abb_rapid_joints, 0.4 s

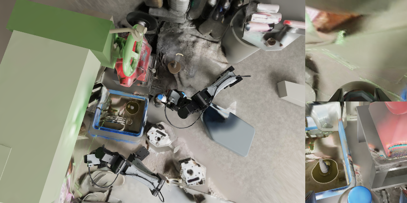R joints 85 102 113 -61 49 40, 162 7 344, 79 36 -50, 43 -90 2, 63. L joints 17 45 59 -56 -31 -24, 184 546 279, 47 67 -57, 82 -57 0, 24. Camera 70 182 1502, 10 -9 -99, -66 -75 0
T_ROB_R: MoveAbsJ [85.0,101.6,113.2,-61.4,48.5,40.5], vmax, fine, tool0;
T_ROB_R: g_MoveTo 62.8;
T_ROB_L: MoveAbsJ [17.1,44.7,58.9,-55.7,-30.7,-24.1], vmax, fine, tool0;
T_ROB_L: g_MoveTo 24.3;

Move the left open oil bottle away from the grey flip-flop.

T_ROB_R: g_MoveTo 62.7;
T_ROB_L: MoveAbsJ [15.5,46.4,66.1,-59.1,-32.6,-23.2], vmax, fine, tool0;
T_ROB_L: g_MoveTo 0.0;
